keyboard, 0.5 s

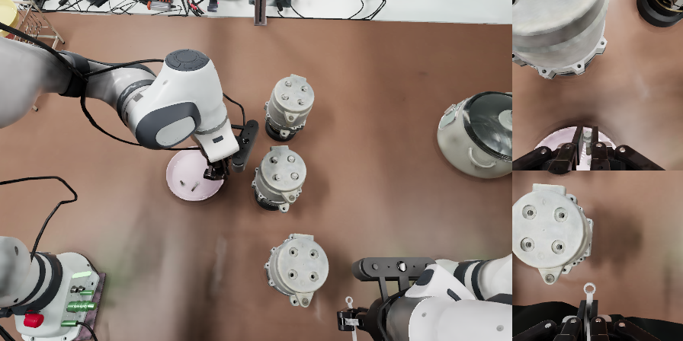R 192 587 -54, -13 99 1, 99 13 0, 7. L -72 700 271, 10 98 -20, -32 -16 -94, 13. Camera 838, 2 93 37, 100 -2 0

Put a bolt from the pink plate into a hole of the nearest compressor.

R> x7 L> d79 r57 s71 k13 e6 l22 x13
